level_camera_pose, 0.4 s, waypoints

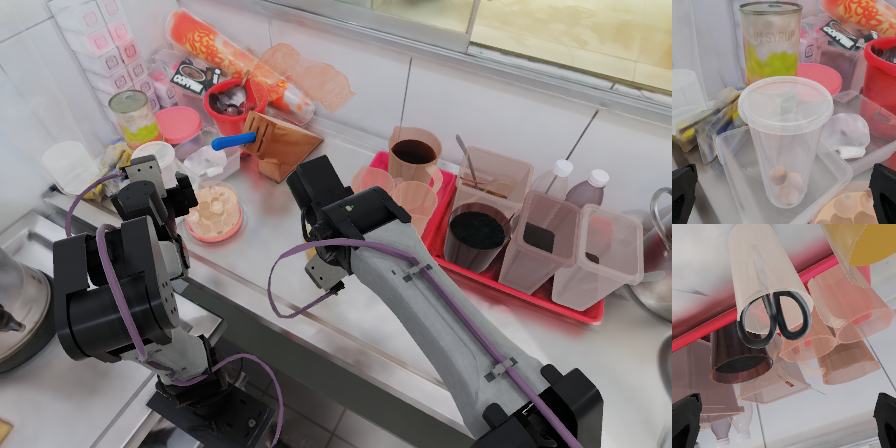R 59 526 368, 30 78 55, -62 -28 73, 89. L -364 590 557, -36 18 91, 93 0 37, 89. Camera 767, 0 79 61, 100 0 0
R515632342530578555438472573089 L409647389464518591593500537089

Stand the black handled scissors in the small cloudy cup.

R515631342532578554439473575090
